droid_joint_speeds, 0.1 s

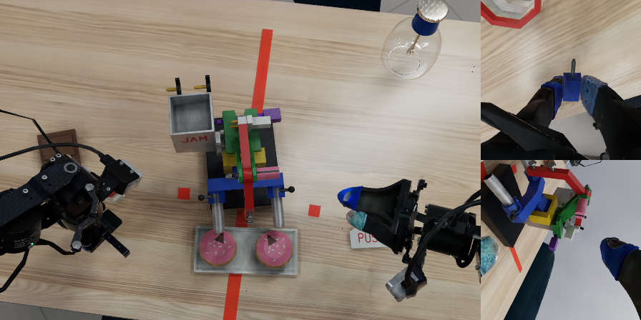R joints 8 49 -22 68 -54 -24 74, 254 -142 178, 20 94 -27, -1 28 96, 90. L joints -32 -51 66 87 -56 3 71, 202 219 46, -11 7 -99, -55 -84 0, 15. Camera 60 -25 895, 32 4 -95, 12 -99 0

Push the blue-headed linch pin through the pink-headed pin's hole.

[0.00, 0.00, 0.00, 0.00, 0.00, 0.00, 0.00, 0.00, 0.01, -0.01, 0.00, 0.00, 0.00, -0.01, -0.01, 1.00]
